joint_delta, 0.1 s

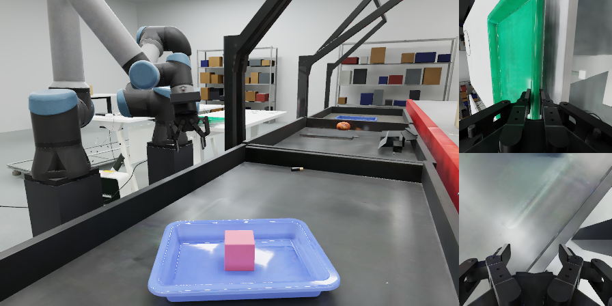R joints -144 -88 142 -150 -110 87, 266 10 161, 28 -21 -94, -77 -64 -8, 70. L joints -67 -43 107 -201 -108 106, -335 891 128, 1 76 -65, -1 -65 -76, 12. Camera 810 -800 370, -44 87 -23, 89 45 0

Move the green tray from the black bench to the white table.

R500500500500500500499 L499504498497500500488
